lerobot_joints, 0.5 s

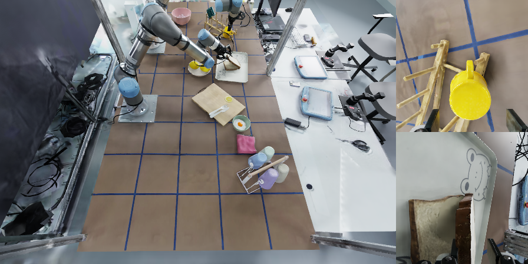R joints 119 -47 93 -183 -104 -77, 684 83 98, 73 12 -68, 67 11 74, 37. L joints -85 -125 -79 -63 120 18, 709 435 148, 0 51 -86, -21 -84 -50, 78. Camera 423 -1126 1010, 1 49 -87, 100 0 1
{"right_j1.pos": 118.8, "right_j2.pos": -47.1, "right_j3.pos": 93.1, "right_j4.pos": -183.2, "right_j5.pos": -104.4, "right_j6.pos": -77.3, "right_grip.pos": 42, "left_j1.pos": -85.5, "left_j2.pos": -124.8, "left_j3.pos": -78.8, "left_j4.pos": -62.9, "left_j5.pos": 120.0, "left_j6.pos": 18.5, "left_grip.pos": 89}

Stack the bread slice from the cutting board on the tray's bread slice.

{"right_j1.pos": 119.2, "right_j2.pos": -45.4, "right_j3.pos": 95.9, "right_j4.pos": -188.2, "right_j5.pos": -104.7, "right_j6.pos": -77.1, "right_grip.pos": 41, "left_j1.pos": -85.5, "left_j2.pos": -124.8, "left_j3.pos": -78.8, "left_j4.pos": -62.9, "left_j5.pos": 120.0, "left_j6.pos": 18.5, "left_grip.pos": 89}
